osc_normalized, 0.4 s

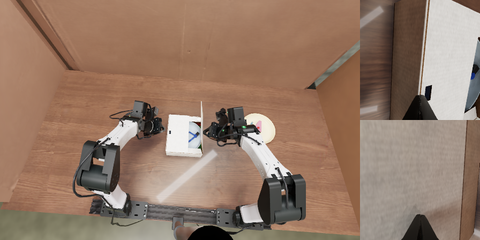R 347 -80 150, 24 63 -74, 1 -77 -64, 0. L 371 121 93, 26 -59 -76, 9 -77 63, 0. Camera 17 28 932, 44 2 -90, 8 -100 2

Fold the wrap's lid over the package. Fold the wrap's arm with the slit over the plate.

[0.020, 0.075, 0.029, -0.023, 0.000, -0.016, 1.00, -0.004, -0.004, -0.260, -0.027, -0.006, 0.004, 0.99]
